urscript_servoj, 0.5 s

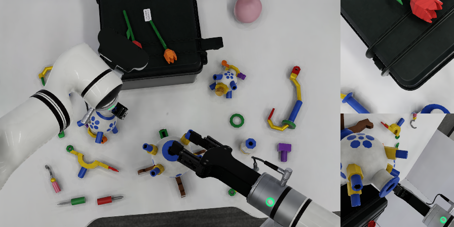R joints -5 93 -144 -104 17 -5 -131, 304 -12 248, 60 74 -29, -42 60 68, 52. L joints -70 -103 147 44 -66 -62 -13, 428 149 99, 19 7 -98, -56 -81 -17, 51. Camera 160 27 977, 27 -1 -96, -5 -100 0
servoj([-0.0950, 1.6258, -2.5051, -1.8130, 0.3051, -0.0807, -2.2860]) # right
rq_move(39) # right
servoj([-1.2245, -1.8037, 2.5614, 0.7722, -1.1439, -1.0814, -0.2285]) # left
rq_move(44) # left

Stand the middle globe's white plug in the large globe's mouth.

servoj([-1.2320, -1.8507, 2.5543, 0.6685, -1.1602, -1.0525, -0.1764]) # left
rq_move(208) # left
